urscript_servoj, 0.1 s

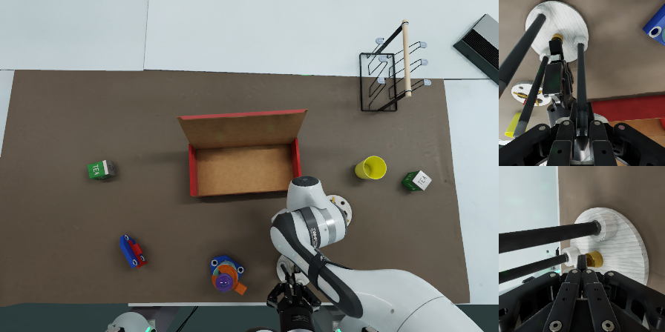R joints 18 16 11 -126 17 93 -72, 246 -167 34, -79 -5 -61, 61 3 -79, 0. L joints -65 0 -13 -124 38 130 89, 257 -119 170, 50 -5 -86, 10 99 0, 13. Camera 458 11 882, 15 -2 -99, 1 -100 2
servoj([0.3104, 0.2708, 0.1860, -2.2028, 0.3039, 1.6314, -1.2539]) # right
rq_move(255) # right
servoj([-1.1309, -0.0047, -0.2224, -2.1698, 0.6696, 2.2713, 1.5491]) # left
rq_move(217) # left

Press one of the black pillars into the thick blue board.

servoj([0.3104, 0.2867, 0.1829, -2.2070, 0.2978, 1.6571, -1.2585]) # right
servoj([-1.1321, -0.0098, -0.2223, -2.1540, 0.6554, 2.2531, 1.5699]) # left
rq_move(255) # left
